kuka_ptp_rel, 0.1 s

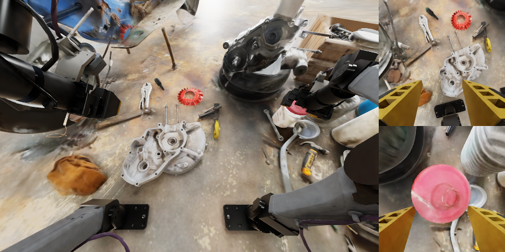R joints -32 103 82 -43 -1 0, 368 -457 131, 37 -22 -90, -52 -85 0, 91. L joints -1 71 89 -80 7 13, 259 207 293, 45 -12 -89, -26 -97 0, 67. Camera 53 -19 531, 51 1 -86, 0 -100 -1

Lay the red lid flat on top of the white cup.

R: PTP_REL {A1 -0.02, A2 0.04, A3 -0.07, A4 -0.17, A5 0.27, A6 -0.16}
R: GRIP(86.7)
L: GRIP(67.6)
